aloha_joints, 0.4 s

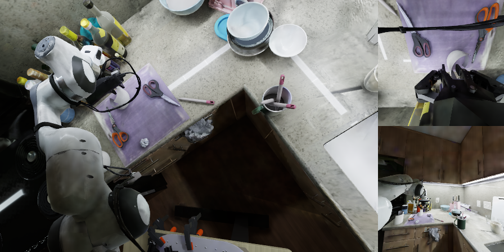R joints 18 58 11 -50 -10 108 -7, 720 316 89, -2 0 -100, -58 82 1, 38. Camera 450 -201 852, 14 26 -96, 3 -97 -26
[0.312, 1.018, 0.197, -0.881, -0.167, 1.892, -0.131, 0.43]

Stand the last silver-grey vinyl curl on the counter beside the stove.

[0.315, 1.008, 0.191, -0.906, -0.171, 1.915, -0.098, 0.43]
